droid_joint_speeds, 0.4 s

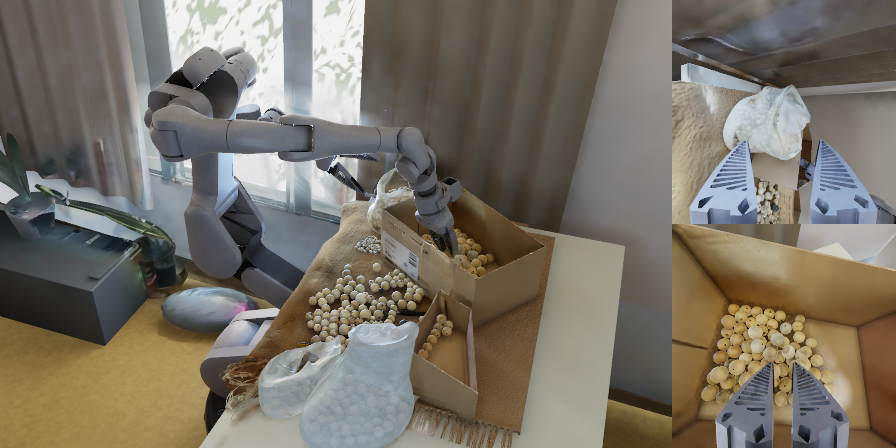R joints 13 2 -116 -49 91 -52 17, 644 102 82, 26 27 -93, 85 -51 9, 32. L joints 154 -17 -14 -164 -97 20 25, 359 268 174, 93 1 -37, 37 -2 93, 119. Camera 880 -1466 1232, -28 78 -56, 94 34 0

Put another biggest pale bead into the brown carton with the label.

[0.06, -0.07, 0.03, -0.13, 0.04, -0.04, -0.06, 0.74, 0.00, 0.00, 0.00, 0.00, 0.00, 0.00, 0.00, 0.01]
